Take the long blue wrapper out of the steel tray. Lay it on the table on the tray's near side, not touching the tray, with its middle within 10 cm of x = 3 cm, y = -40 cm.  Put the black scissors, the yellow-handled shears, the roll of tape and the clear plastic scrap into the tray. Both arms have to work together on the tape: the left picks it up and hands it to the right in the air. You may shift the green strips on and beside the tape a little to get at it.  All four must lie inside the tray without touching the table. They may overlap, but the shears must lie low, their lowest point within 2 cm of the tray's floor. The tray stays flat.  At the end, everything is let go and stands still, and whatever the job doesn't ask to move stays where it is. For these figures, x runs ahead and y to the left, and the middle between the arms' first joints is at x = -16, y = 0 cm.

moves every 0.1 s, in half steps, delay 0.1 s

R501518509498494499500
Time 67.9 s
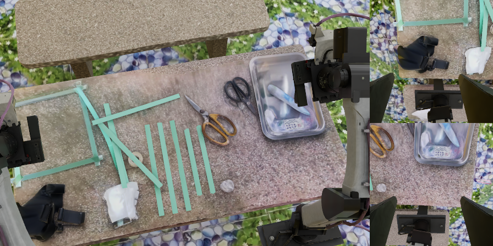C567 R578725366491588547598499521087 L408725325490589544598501520087

R502534518497488497500
R507574541493472495491
R509602558491460495491
R512632568486448493488
R512644572486440491492
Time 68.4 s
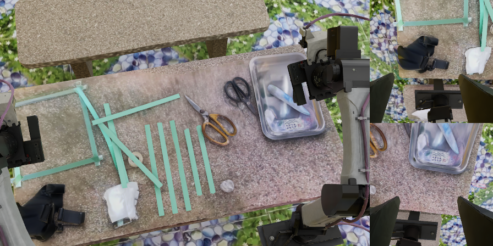C567 R580741375487591540593497535076 L408725325490589544598501520087

R512644572488436491489
R513640571488436491493
R511638570489438494490
R511638570489440494493
R509626558493452495494
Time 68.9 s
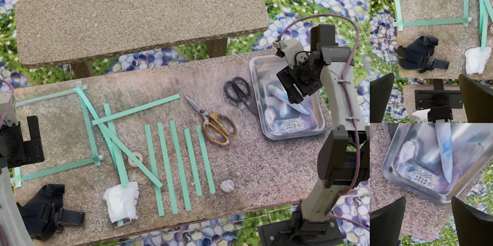C567 R582772390481595523574499567059 L408725325490589544598501520087

R508612550498464499500
R502574535504478501500
R500552519501486503500
R499528508501492503500
R498514506
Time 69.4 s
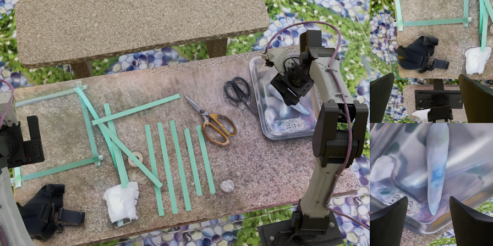C567 R583789397480596519563498578057 L408725325490589544598501520087

R499508502
R499506504
R499506504
R499504504
R499504504
R499504504
R499506504
R499504504
R499504504
R499506504
R499504504
R495516507501504504500
R493528512501508504500
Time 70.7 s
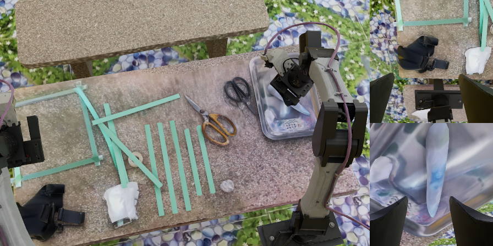C567 R583789397480596520563497578057 L408725325490589544598501520087

R493550514499510504500
R489564513496512505500
R491556507494510504500
R493538502495508502500
R496518501499506504500
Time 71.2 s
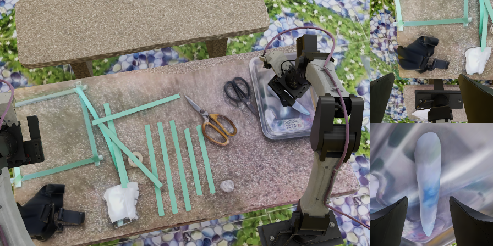C567 R583798400480596520566498575057 L408725325490589544598501520087

R496508501
R496506501
R496504501
R495504502
R495504502
R495504502
R495504502
R495504502
R496504501
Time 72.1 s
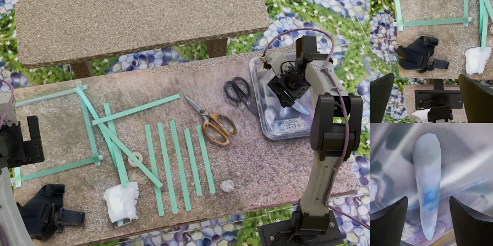C567 R583799400480596521567498574057 L408725325490589544598501520087

R496504499
R496504499
R496504499
R496506499499498502460
R496510499499498502460
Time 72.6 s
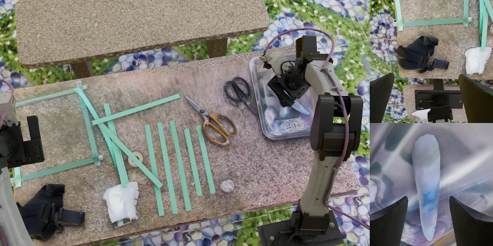C567 R583799400480596521568498573047 L408725325490589544598502520087

R496510499499498502462
R497510497497498501474
R497510497497498501474
R497510497497498501474
R497490490
R498470487
R500428464
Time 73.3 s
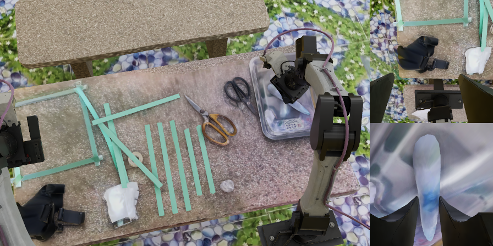C567 R583799400480596521568498574027 L408725325490589544598502520087

R504384448
R514376424511498500490
R523388402517496500490
R534432364511496500490
R542464343506496500490
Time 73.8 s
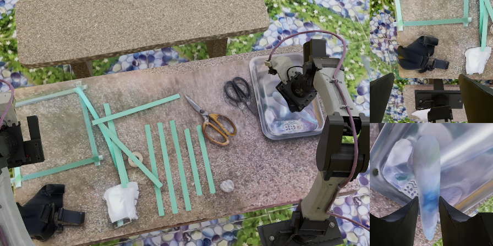C567 R585783380480596519568500573027 L408725325490589544598502520087

R541490338504494499490
R537502343506492500490
R530532375508490501490
R523558402506490500490
R511578446506490500490
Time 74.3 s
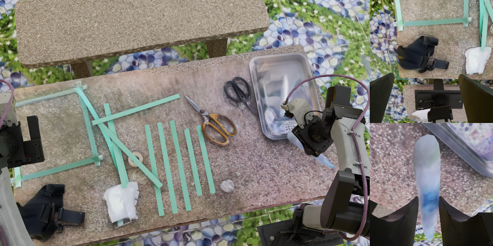C567 R592788349480596519569500572027 L408725325490589544598502520087

R504582476506490500490
R500554494506492502490
R498532493
R499510497
R501502503
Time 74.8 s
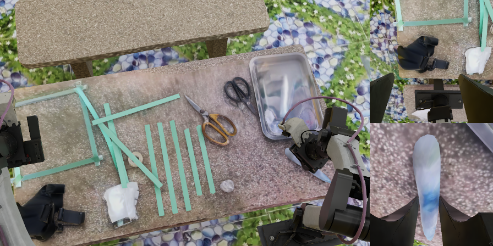C567 R592799345479596520567499574027 L408725325490589544598502520087

hold
hold
R503500499502498501522
R503498499502498501522
R503496499500498500519
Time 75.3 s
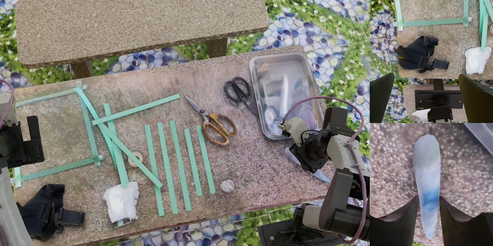C567 R592799345479596520567499574047 L408725325490589544598502520087

R502494501
R502476501
R502458501
R494420517505498498500
R486386540514498497500
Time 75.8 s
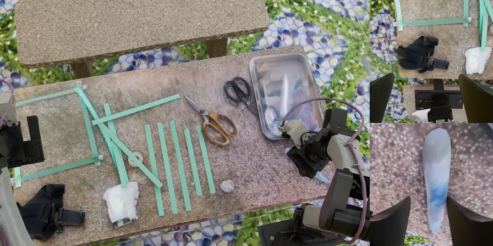C567 R591796342477596514567505574048 L408725325490589544598502520087

R447394564517502495500
R410420574513506494500
R381450572504512495500
R372468573499520496500
R368476578499526496506
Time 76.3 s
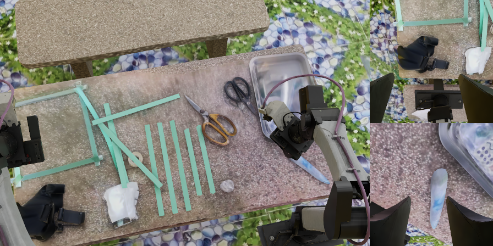C567 R574784353478596517562500579048 L408725325490589544598502520087

R367474580502528494506
R366472583504526495505
R363472585506524496500
R363474585506524496500
R363474580504522495500
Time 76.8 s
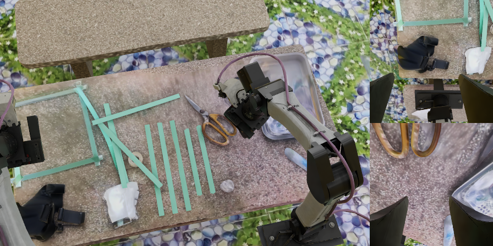C567 R544782369481597516566501575055 L408725325490589544598502520087

R367482580504520495500
R372488579506518496500
R406512566507516498505
R437534556507514498505
R469534538507510498500
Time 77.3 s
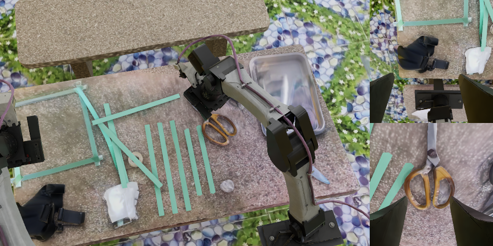C567 R518786383484598515572501570060 L408725325490589544598502520087

R482526532509506499500
R490504522509504499500
R495494515507504498500
R498494512505504498500
R496494511505502498500
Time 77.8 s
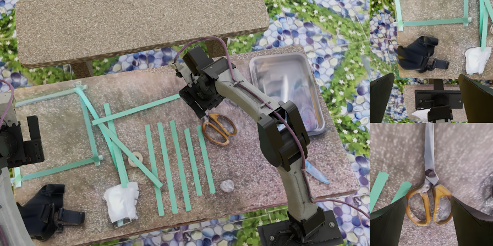C567 R517790385485598516573500568060 L408725325490589544598502520087

R496492511505502498500
R496492511507502498500
R495490513507502498500
R496490511507502498500
R496490511507502498500
R496490511507502498500
R496490511507502498500
R496490511507502498500
R496490511
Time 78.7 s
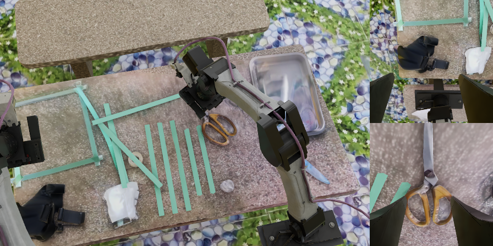C567 R517791386486598517574499568060 L408725325490589544598502520087

R495490509
R494492506
R494492504
R494492504
R494492504
R494492504
R494492504
R494494504
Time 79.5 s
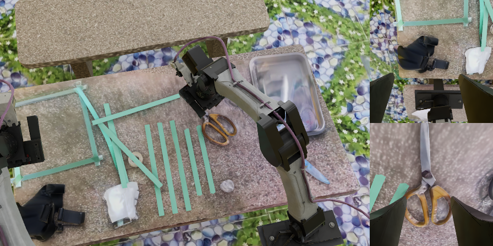C567 R517790386486597518574498567060 L408725325490589544598502520087

R495496502
hold
hold
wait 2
R496514501
R492528504
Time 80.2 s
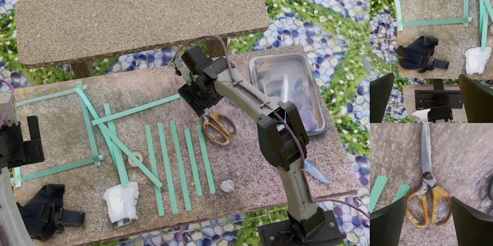C567 R516789387485597520574498567060 L408725325490589544598502520087

R489550507498498499500
R490570505494498498500
R496562499495498496500
R502546494495498496500
R505524491
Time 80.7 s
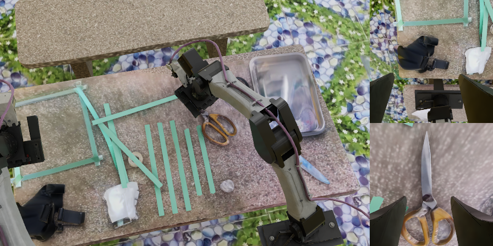C567 R512798390484597521574497568060 L408725325490589544598502520087

R509518488495498496500
R511518487493500495500
R511518487493500495500
R509518488495498496500
R509516488495500496500
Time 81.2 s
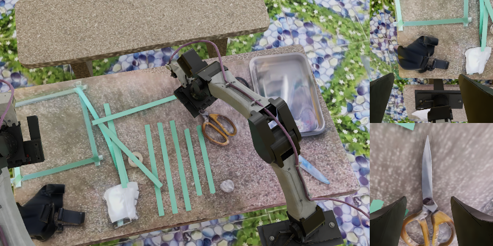C567 R512798390484597521574497568060 L408725325490589544598502520087

R509516488495500496500
R509516488495498496500
R510516489494500498500
R510514489494500498500
R509516488495500496500
R510516489495500496500
R509516488494500498500
R510516489494500498500
R510516489495500496500
R509516488494498498500
R509516488494500498500
R510516489495500496500
R509516488495500496500
R509516488494500498500
R509516488494500498500
R509516488494500498500
R509516488494500498500
R509516488494500498500
R509516488494500498500
R508512490
R506508494
R503504497
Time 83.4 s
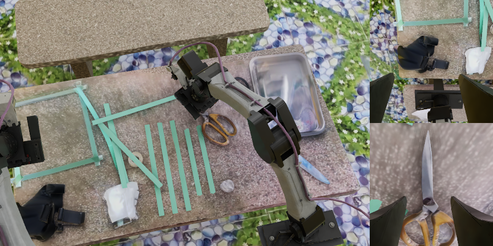C567 R513800389485597520574498568060 L408725325490589544598502520087

R503504497
R503504497
R503504497
R503504497
R503504497
R503502499
R503502497
R503502497
R501502496
R501502496
R501508496
R503512497
R503512497498498499460
R503512497499498497460
R507512498499500496460
R511514498500500494471
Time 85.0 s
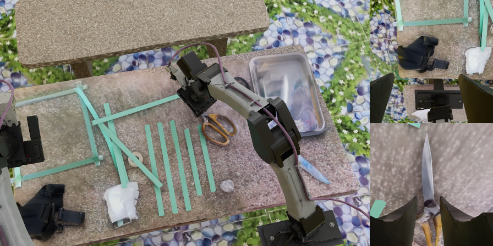C567 R512800389483597519573500568030 L408725325490589544598502520087

R511514498500500494471
R511514498498500493471
R511516498
R511516500
R513496494
R516478491
R531432486499502496490
R542386483501506496490
R572370511508518501490
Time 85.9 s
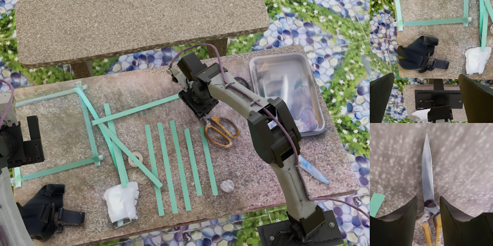C567 R516799383489599510573501568030 L408725325490589544598502520087

R599362549519532507490
R637384573521546507490
R663416572516552504490
R672444560511554500490
R668456552507552498490
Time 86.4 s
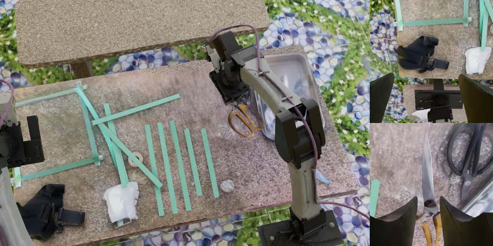C567 R542785394491598519589500545030 L408725325490589544598502520087

R668460552507554498490
R671462555509554499490
R674468560511556498490
R674474567511556498490
R647506564508546496490
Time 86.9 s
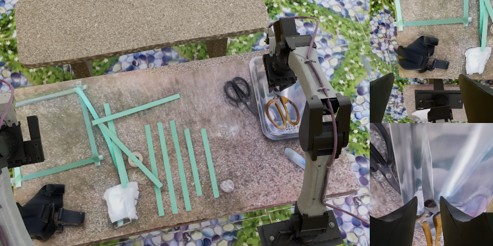C567 R573784403498598521599499512030 L408725325490589544598502520087

R619534558505538498490
R568550548505524498490
R531552545507512498490
R511524534508506496490
R505504523507504498490
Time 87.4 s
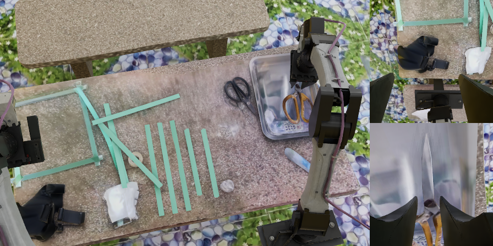C567 R591798412503598520600499492030 L408725325490589544598502520087

R505486517507502498490
R505482517508502496490
R505482515507502498490
R506482513505502498490
R506482513505502498490
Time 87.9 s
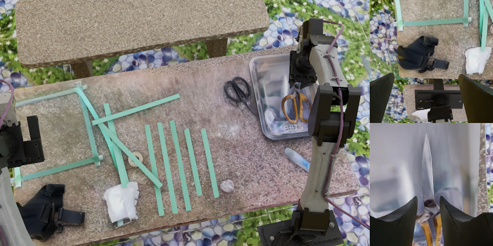C567 R591799413503598520600499491030 L408725325490589544598502520087

R506482513505502498490
R506482513505500498490
R506482513505500498490
R506482513505500498490
R506482513505500498490
R506482513505500498490
R506482513505500498490
R505484510
R503490503
R502494501
R503496499
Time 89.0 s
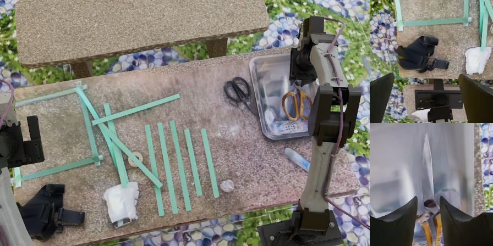C567 R591797414504597523600498491030 L408725325490589544598502520087

R503496499
R503496499
R503496499
R503496499
R503496499
R501496498
R501496498
R501496498
R501494498501500498514
R501494498501500498514
R501492498500500500512
R500490500
R499470496
R498454493
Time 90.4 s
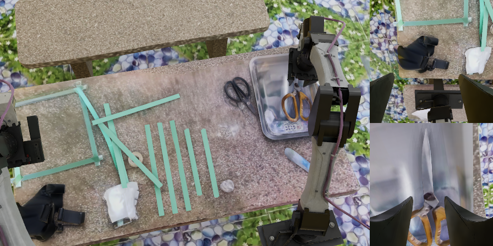C567 R591796414504598521600498490043 L408725325490589544598502520087

R476430483504492499500
R456402482509484499500
R410400485513466500500
R364414489515448501500
R333440486510434502500
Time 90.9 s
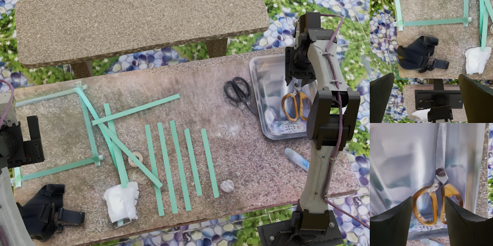C567 R581785410502598521600497502043 L408725325490589544598502520087

R325460477506430502500
R337470482505432504495
R347474487504436506495
R387506500504452506500
R423548506501466504500
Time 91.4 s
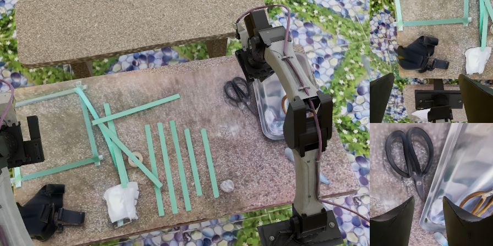C567 R548779407493597524590496543038 L408725325490589544598502520087

R462568505495480502500
R486566503493488502500
R492544497495492502500
R495532492495494502500
R495526485493494502500
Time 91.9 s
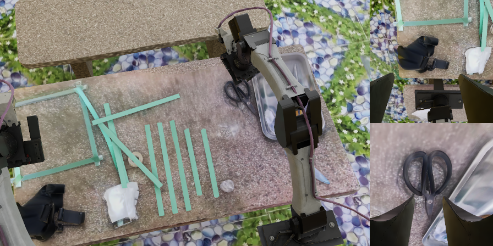C567 R544786409491597525587495549038 L408725325490589544598502520087

R495524485493494502500
R494524487493494502500
R494524487493496502500
R494524487493496502500
R494524487493496502500
R494524487493496502500
R494524487493496502500
R496522488493496502500
R497516490495496502500
R498506495
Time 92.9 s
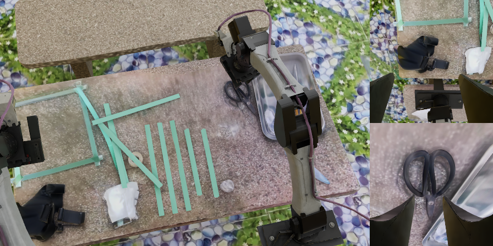C567 R544789408491597521586497550038 L408725325490589544598502520087

hold
hold
hold
R497514503
R495526507
R496548511
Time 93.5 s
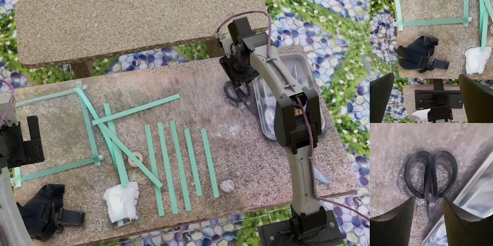C567 R543791409490597522586497551038 L408725325490589544598502520087

R495568513
R497560508
R500542500
R500516500
R500516500
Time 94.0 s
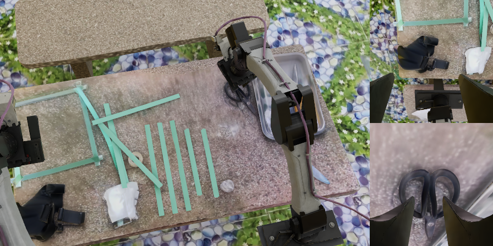C567 R542798411490597522586497551038 L408725325490589544598502520087

R501516498
R501516498
R501516498
R501516498
R501516498
R501516498
R501516498
R501516496
R501516496
R501516496
R501516496
R502516494
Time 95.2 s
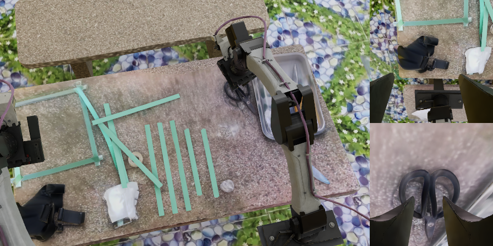C567 R542798411489597523586497551038 L408725325490589544598502520087

R501516496
R501516496
R501516496
R501516496
R501516496
R501516496
R501516496
R501516496
R501516496
R501516496
R501516496
R501516496
R501516496
R501516496
R501516496
R501516496
R501516496
R501516496
R501516496
R501516496
R501516496
R501516496
R501516496
R501516496
R501516496
R501516496
R501516496
R501516496
R501516496
R501516496
R499516496
R496518494
R484518490
R475518487
R464518483
R452518479
R453520477
R462520476494502498500
R480520480492504497500
R487520483492506497500
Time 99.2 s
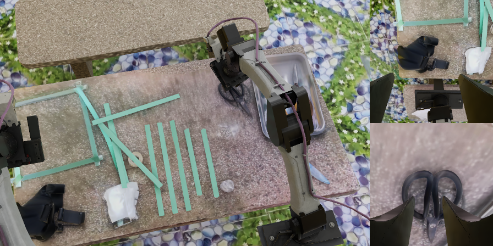C567 R536798410488596524585497553038 L408725325490589544598502520087

R489520483492504497500
R491520484492504497500
R491520484492504497500
R489520483492504497500
R491520484492504497500
R491520484492504497500
R491520484492504497500
R489520483492504497500
R491520484492504497500
R491520484492504497500
R491520484492504497500
R492510487492504497500
R493500489492504497500
R502482484494504498500
R512464479
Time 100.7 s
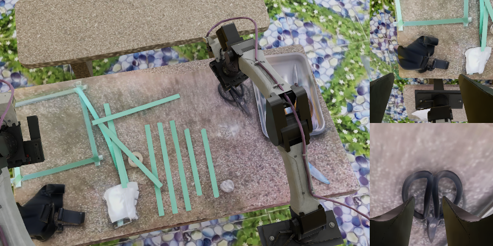C567 R536798410489597523585497553038 L408725325490589544598502520087

R531454454496504499506
R548444430498502499506
R554442422502500501507
R554438439509500503500
R541442468511502504500
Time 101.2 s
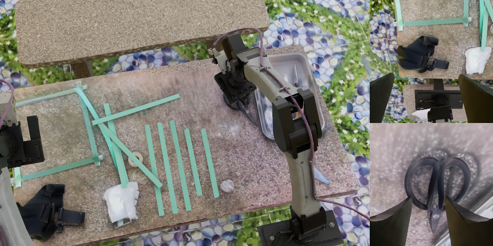C567 R544798395492599515584499554047 L408725325490589544598502520087

R525444490513502505500
R511448506515502505500
R505448508513502505500
R504444512515502505500
R503442514515502505500
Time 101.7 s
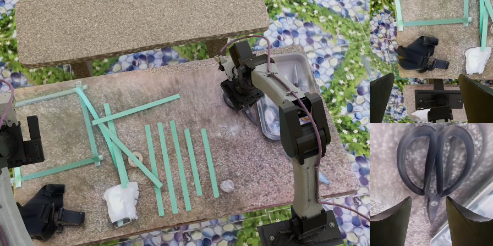C567 R546799392492599515584499554047 L408725325490589544598502520087

R503442514515502505500
R503442514515502505500
R503442514515502505500
R503442514515502505500
R503442514515502505500
R503442514515502505500
R503448514513502505500
R503464510509502503500
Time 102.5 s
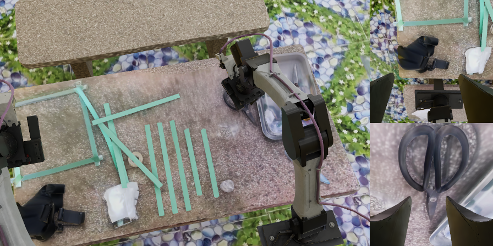C567 R547795393490598518585498553047 L408725325490589544598502520087

R502482505
R501492503
R501492503
R501494503
R499492502
R499494502
R499494502
R499494502
R499494502
R499492502
R499494502
R505490485
R511488470
R516486457500502500494
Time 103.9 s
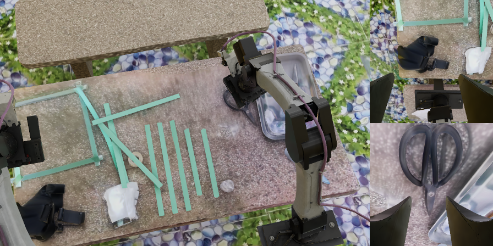C567 R548792392490597520585498553047 L408725325490589544598502520087

R516486455500504500494
R511494470
R505498485
R501502496
R501504496
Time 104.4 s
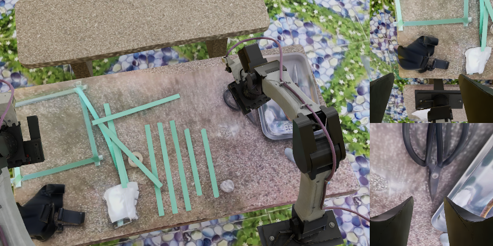C567 R550789386490597521585498553041 L408725325490589544598502520087

R501502496
R501502496
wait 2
R500508500
R501514503
R500532506500502500500
R499548508
R500558506
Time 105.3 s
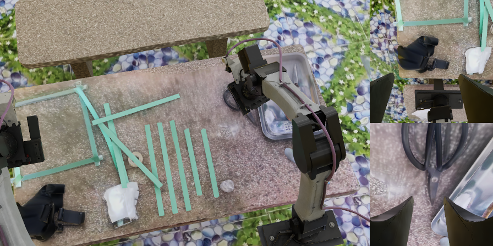C567 R549791388488596525585497553041 L408725325490589544598502520087

R501568503491500497500
R503564497489500496500
R505554493489500496500
R505540493491500497500
R505534493492500497500
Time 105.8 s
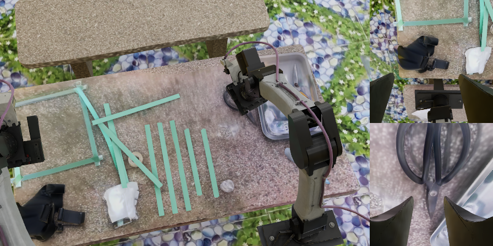C567 R548796390488596525585497552041 L408725325490589544598502520087

R503532491492500497500
R503532491491500497500
R503530492491500497500
R503528492492500497500
R503528492492500497500
R505528493492500497500
R503530492492500497500
R503528492492500497500
R503528492491500497500
R503528492491500497500
R503528492492500497500
R505528493492500497500
R505528493491500497500
R505528493491500497500
R503528492492500497500
R503528492492500497500
R505528493491500497500
R503528492491500497500
R505528493492500497500
R505528493492500497500
R503528492491500497500
R505528493491500497500
R503528492492500497500
R503528492492500497500
R503528492491500497500
R503528492491500497500
R505528493492500497500
R503532492491500497500
R503538491489500496500
R504542489489500496500
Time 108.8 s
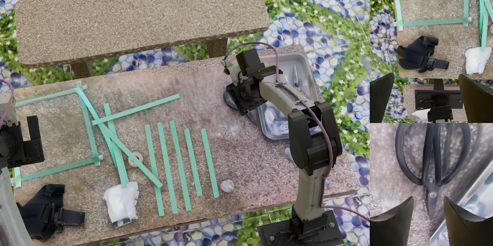C567 R549797390488596524585497552041 L408725325490589544598502520087

R504542489487500495500
R504540489489500496500
R503540491489500496500
R503534491491500497500
R503534492491500497500
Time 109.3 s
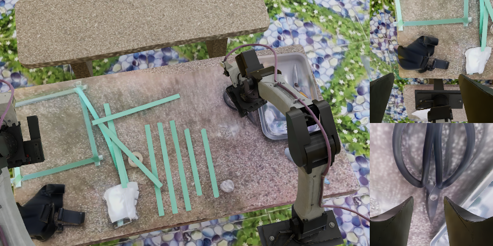C567 R549800389489597522585498553041 L408725325490589544598502520087

R504522495492500497500
R501512496496500499500
R501512498
R501514496
R503514497
R503514497
R501514496
R501514496
R501514496
R503514497
R501514496
R501512496
R501512496
R501512496
R503512497
R504520495494500498500
R505526493492500497500
R503530491491500497500
R503534491491500497500
R503530492491500497500
R503530491491500497500
